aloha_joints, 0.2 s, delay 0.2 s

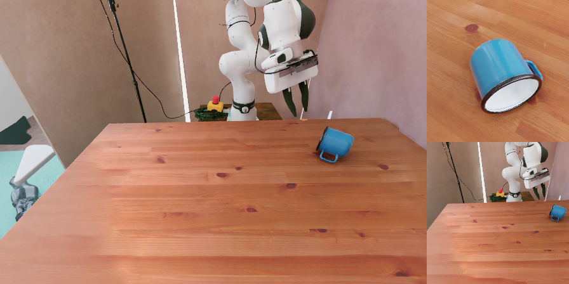R joints 11 -38 3 -163 22 145 16, 392 129 114, 27 27 -92, 48 -87 -12, 47. Camera 1008 -178 413, -83 0 -55, 3 100 -4
[0.193, -0.660, 0.061, -2.836, 0.387, 2.527, 0.283, 0.56]

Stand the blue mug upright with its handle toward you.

[0.341, -0.675, 0.014, -2.911, 0.481, 2.672, 0.120, 0.55]
